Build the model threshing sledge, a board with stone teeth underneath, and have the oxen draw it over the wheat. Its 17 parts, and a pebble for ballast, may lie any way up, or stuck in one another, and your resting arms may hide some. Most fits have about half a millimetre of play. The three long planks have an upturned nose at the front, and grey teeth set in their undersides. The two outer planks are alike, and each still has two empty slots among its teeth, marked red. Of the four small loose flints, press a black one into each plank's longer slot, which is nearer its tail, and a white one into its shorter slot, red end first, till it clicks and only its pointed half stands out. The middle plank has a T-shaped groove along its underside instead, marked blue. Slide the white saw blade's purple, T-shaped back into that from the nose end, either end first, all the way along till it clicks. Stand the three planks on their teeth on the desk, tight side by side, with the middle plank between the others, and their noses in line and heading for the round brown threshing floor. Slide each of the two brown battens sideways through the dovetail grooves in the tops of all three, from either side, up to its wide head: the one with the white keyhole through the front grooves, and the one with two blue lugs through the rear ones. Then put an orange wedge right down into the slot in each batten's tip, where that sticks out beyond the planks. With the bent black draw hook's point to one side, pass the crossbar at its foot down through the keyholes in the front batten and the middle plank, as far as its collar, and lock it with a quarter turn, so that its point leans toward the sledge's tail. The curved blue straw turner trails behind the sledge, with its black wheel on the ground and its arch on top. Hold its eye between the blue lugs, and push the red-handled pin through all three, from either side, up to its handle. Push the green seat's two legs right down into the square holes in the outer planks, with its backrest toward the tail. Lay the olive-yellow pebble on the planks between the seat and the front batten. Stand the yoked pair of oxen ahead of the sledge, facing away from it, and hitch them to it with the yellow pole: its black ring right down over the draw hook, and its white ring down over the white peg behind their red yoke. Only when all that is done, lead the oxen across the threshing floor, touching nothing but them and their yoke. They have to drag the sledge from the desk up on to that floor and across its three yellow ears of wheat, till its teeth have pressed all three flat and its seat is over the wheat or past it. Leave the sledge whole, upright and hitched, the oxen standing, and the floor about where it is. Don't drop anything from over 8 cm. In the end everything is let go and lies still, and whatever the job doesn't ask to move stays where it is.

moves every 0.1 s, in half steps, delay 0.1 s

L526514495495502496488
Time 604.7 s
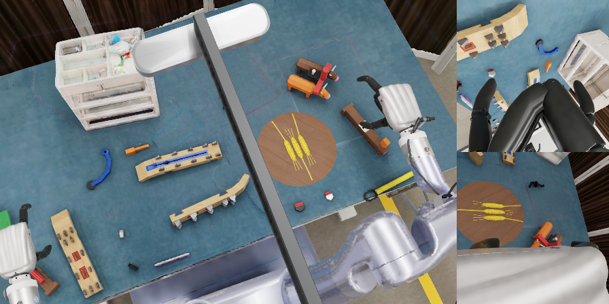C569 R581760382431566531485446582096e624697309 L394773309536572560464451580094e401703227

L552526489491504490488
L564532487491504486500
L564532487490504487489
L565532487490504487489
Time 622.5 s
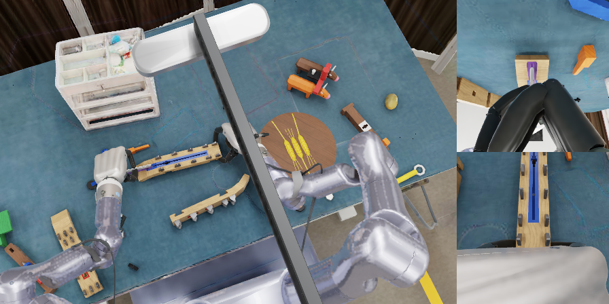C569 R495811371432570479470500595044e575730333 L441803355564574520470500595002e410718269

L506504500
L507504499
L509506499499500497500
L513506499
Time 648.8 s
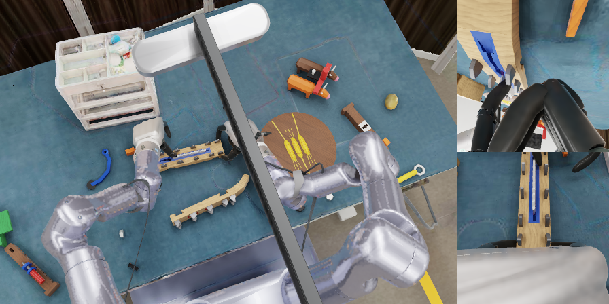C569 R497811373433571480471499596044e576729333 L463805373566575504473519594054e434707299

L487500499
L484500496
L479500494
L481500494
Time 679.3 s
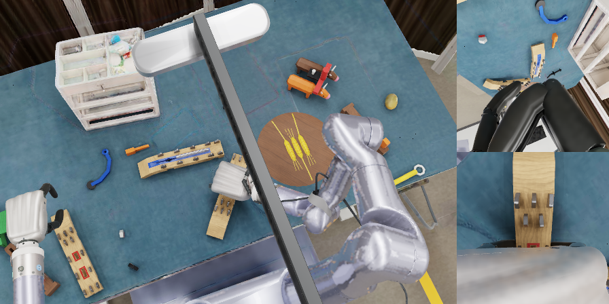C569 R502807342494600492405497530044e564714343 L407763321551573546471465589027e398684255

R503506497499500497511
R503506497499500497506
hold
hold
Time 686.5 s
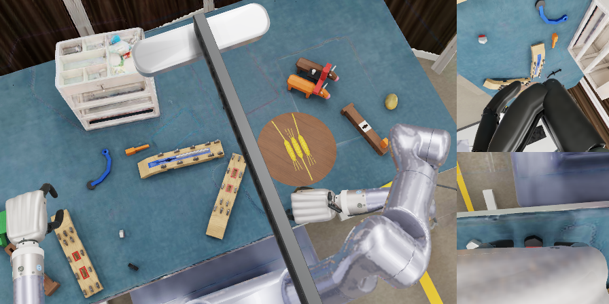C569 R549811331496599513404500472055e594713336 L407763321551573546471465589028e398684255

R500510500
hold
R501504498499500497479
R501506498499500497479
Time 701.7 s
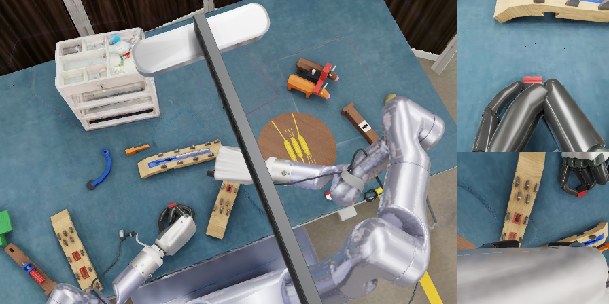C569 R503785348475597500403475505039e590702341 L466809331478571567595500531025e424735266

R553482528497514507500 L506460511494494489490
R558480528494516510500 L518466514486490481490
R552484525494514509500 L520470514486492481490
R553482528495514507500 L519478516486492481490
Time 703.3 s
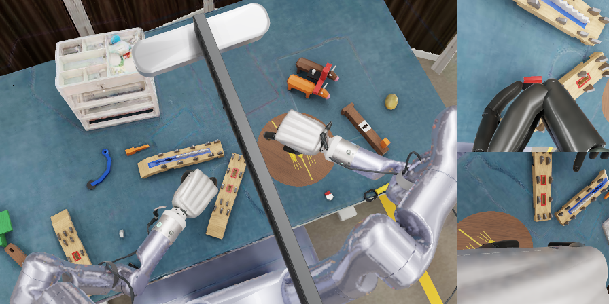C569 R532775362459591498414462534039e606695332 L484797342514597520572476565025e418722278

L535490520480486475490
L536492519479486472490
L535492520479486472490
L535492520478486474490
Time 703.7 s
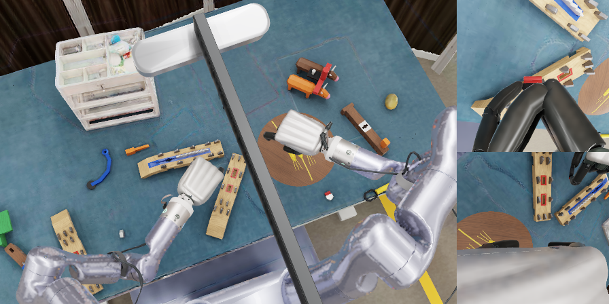C569 R532775362459591498414462534039e606695332 L491796345531595507559475576025e420721280

L535494520478486474490
L535498520478486474490
L533502520478484474490
L533504520478484474490
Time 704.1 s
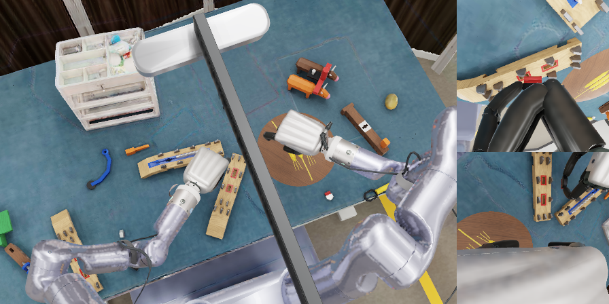C569 R532775362459591498414462534039e606695332 L497796349549587495546479586025e423722283

L535506520478486474490
L532506522480488475490
L527506517483488478490
L519506512487490484490
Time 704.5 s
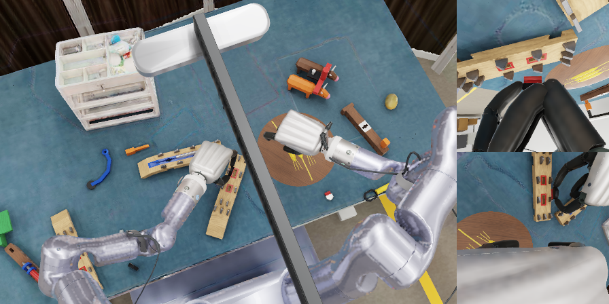C569 R532775362459591498414462534039e606695332 L504798353566574487534486593025e427724285

L512510507493494491490
L507512505
L505512504499498497490
L503512503
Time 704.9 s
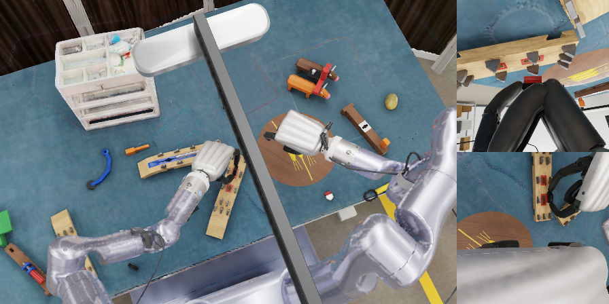C569 R532775362459591498414462534039e606695332 L506801353568572486532488594025e429726284

L502514505499496497490
L503514503498496495490
L501506503
Le503496508
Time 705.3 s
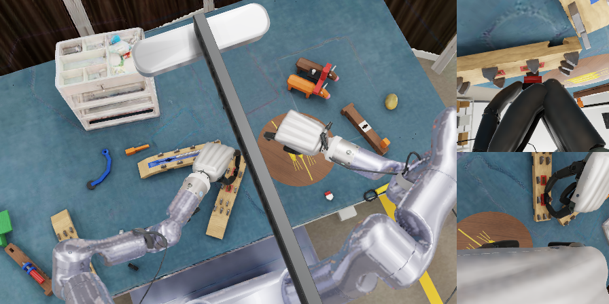C569 R532775362459591498414462534039e606695332 L506803353570570486530489595025e430727284

L500498504e503494510
L498498506
L496498505
L496498505
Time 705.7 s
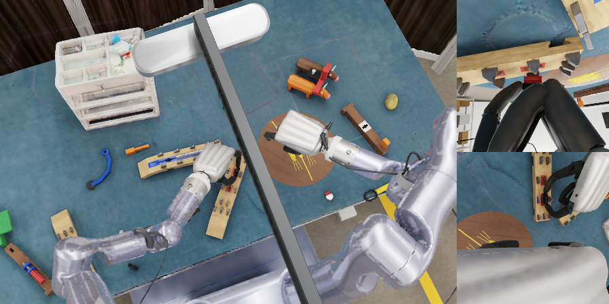C569 R532775362459591498414462534039e606695332 L506803353570570486530489595025e430727285

L499498504
L499498504
L499498504
L499498504
L499498504
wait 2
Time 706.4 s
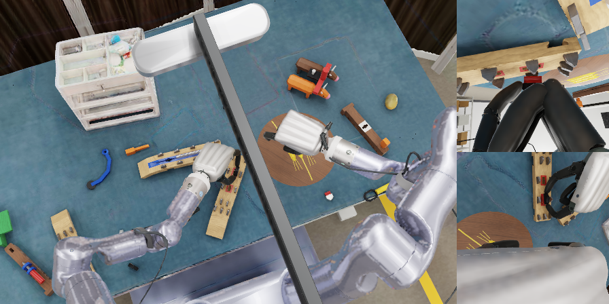C569 R532775362459591498414462534039e606695332 L506803354570570487530488595025e430727285

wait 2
L495506502501502503490
L491510505501504503490
L495512502
L498512499
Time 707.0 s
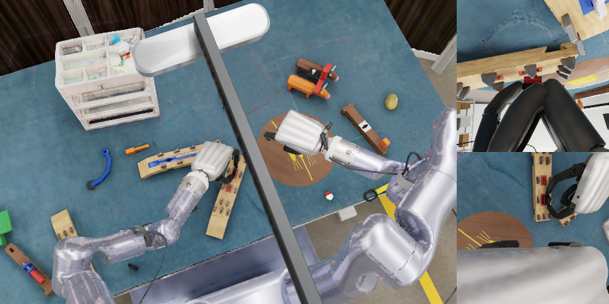C569 R532775362459591498414462534039e606695332 L505804354569571486531488594025e430727285

L500506496
L500502496
L500500494
L499500493e499492508
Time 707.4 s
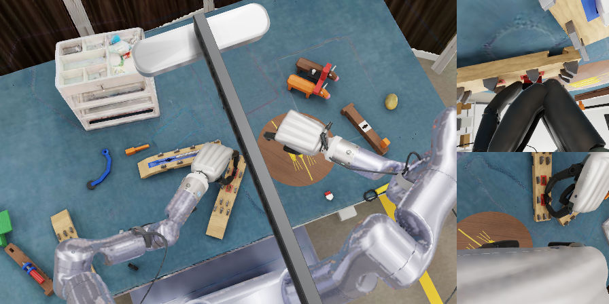C569 R532775362459591498414462534039e606695332 L505805354569571486532488594025e431727285

L499502497488500502490e503470529
L497504501477500508490
L499504502471500508490
L504500501471502508490
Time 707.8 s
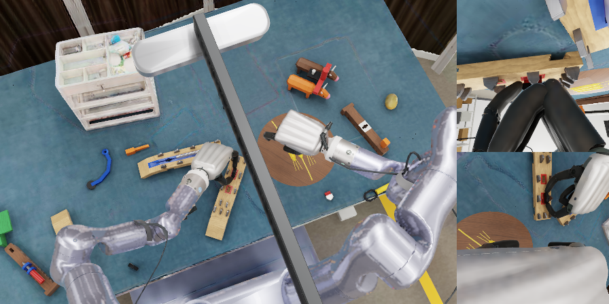C569 R532775362459591498414462534039e606695332 L505806353567571477531502595025e432720291

L503498503485498505490
L500498504497492503490
L498502499499490502490
L503502497500490500490
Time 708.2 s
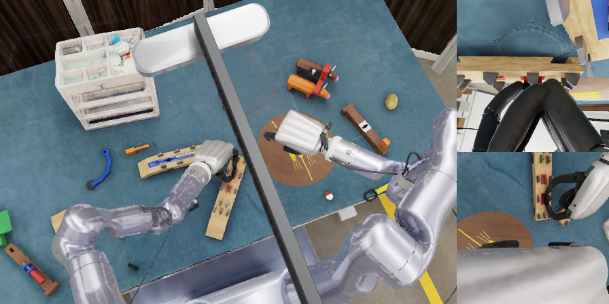C569 R532775362459591498414462534039e606695332 L504805354566571475527509596025e436714297

L503502497500500500490
L501502498500510500490
L501502498499514497490
L498502499499514497490
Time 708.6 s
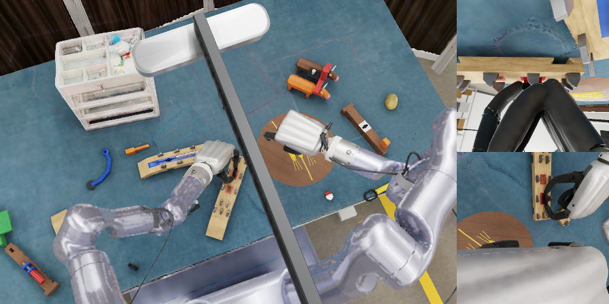C569 R532775362459591498414462534039e606695332 L505806354565571472531509595025e436714297

L497502501500514500490
L497502501500514500490
L498504499500498500490
L498504499500484500490
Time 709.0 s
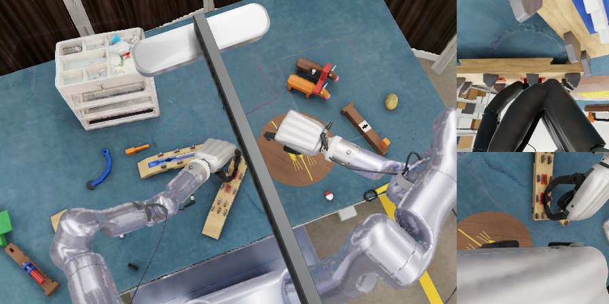C569 R532775362459591498414462534039e606695332 L504806354564570469536509593025e434715295

L501502496500488500490
L503502497
hold
L503502497
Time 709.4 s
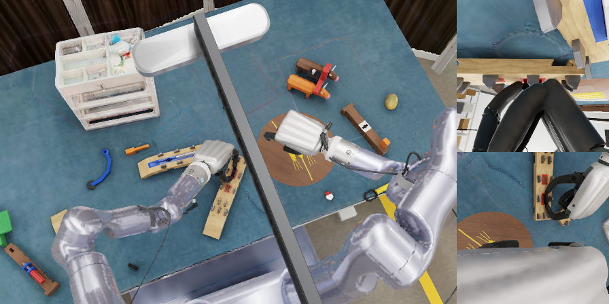C569 R532775362459591498414462534039e606695332 L504806354565571472531509595025e435715296

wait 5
L501502496
L501504498
L499506497
L498506499
L500504500
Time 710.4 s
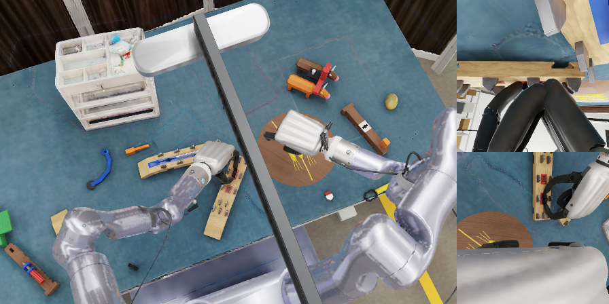C569 R532775362459591498414462534039e606695332 L505807354565570472531509595025e435716296

hold
L498504499
L498504499
L497504497
L497504497
L496504499
L496504499
L497504497
L497504497
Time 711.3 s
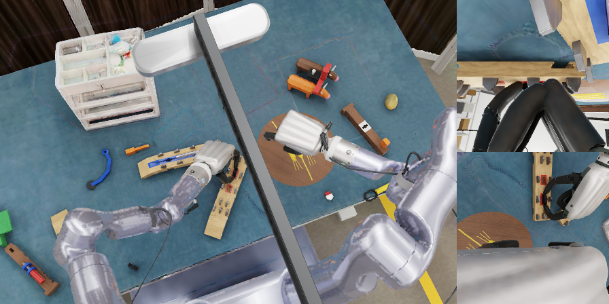C569 R532775362459591498414462534039e606695332 L505807354565570472531508595025e435716296

L496504499
L496504499
L497504497
L497506497
L497506497
L497506497
L497506497
L497506497
L497506497
L497506497
L497506497
L497506497
L497506497
L497506497
L497506497
L497506497
L497506497
L497506497
L499504497497500501514
L499502497
L497502497499502502507
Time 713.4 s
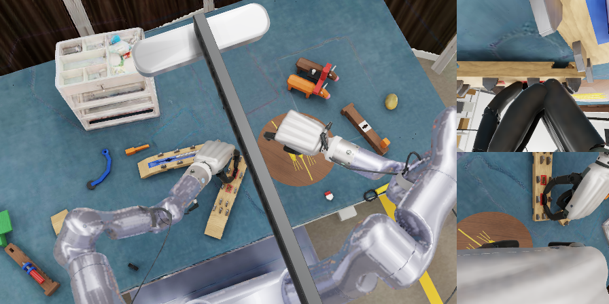C569 R532775362459591498414462534039e606695332 L505807354566570472531509595027e435716296

L497504497
L497504497500500500505
L497504497498500499505
L497504497
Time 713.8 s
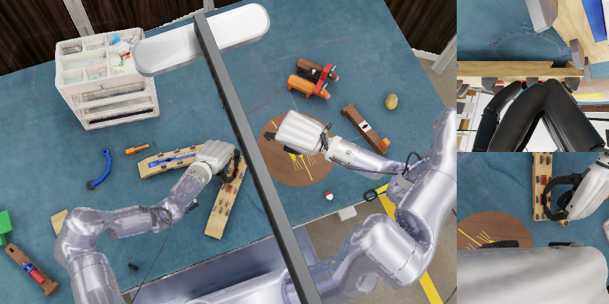C569 R532775362459591498414462534039e606695332 L505807354565570472531508595028e435716296

L498504495
L490494498
L480486503
L474478511
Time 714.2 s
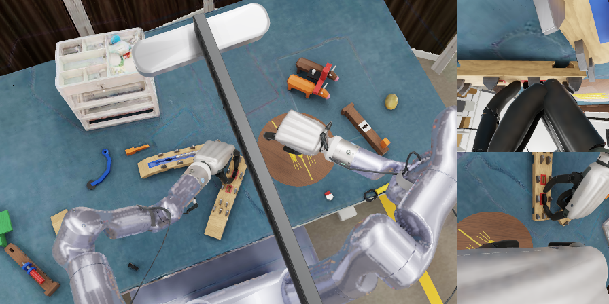C569 R532775362459591498414462534039e606695332 L504806353565570471532510594029e434715296

L473476515
L483484510
L491492507
L497496503
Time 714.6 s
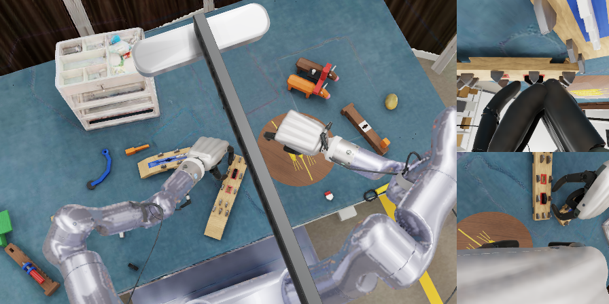C569 R532775362459591498414462534039e606695332 L501803355565570471532510594029e432712296

L499496504
L496498505
L496498505
L498496506
L498496506
L497496503
L497498503
L496498505
L496498505
L498496506
L498496506
L498498506
L472486495505496504513
L445472487505492509513
L428470486504488510508
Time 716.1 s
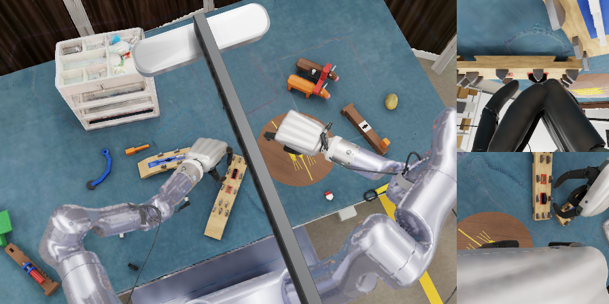C569 R532775362459591498414462534040e606695332 L497801352564572473530509595037e429709295

L426468490507486509500
L429472484507488509500
L429474483505488509500
L428476480505488509500
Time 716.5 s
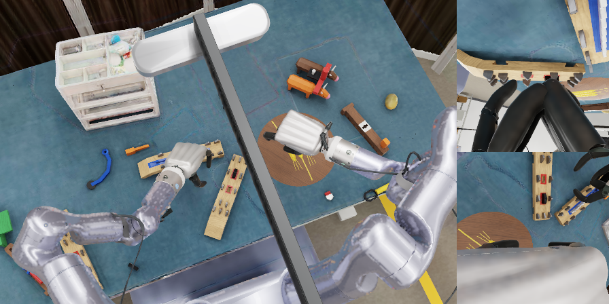C569 R532775362459591498414462534040e606695332 L484796349561577480522507597038e421703292

L427480477505490509500
L428482475505490509500
L429486474505488509500
L429490472504490506500
